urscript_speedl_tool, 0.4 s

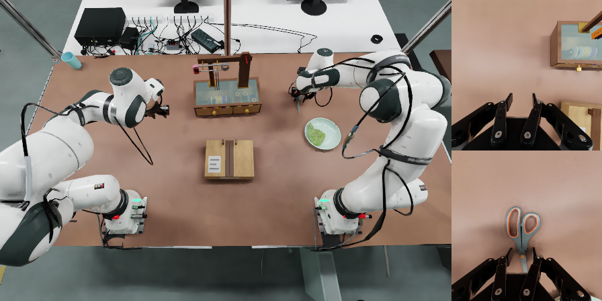R 435 1010 725, 1 100 -1, 98 -1 -18, 50. L -325 808 496, -1 98 21, 100 0 7, 50. Camera 1027, -1 93 37, 100 1 0

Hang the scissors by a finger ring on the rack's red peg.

speedl(in_tool([0.002, 0.001, 0.000, 0.00, 0.00, 0.00]), a=5) # right
rq_move(111) # right
speedl(in_tool([0.000, 0.000, 0.000, 0.00, 0.00, 0.00]), a=5) # left
rq_move(110) # left
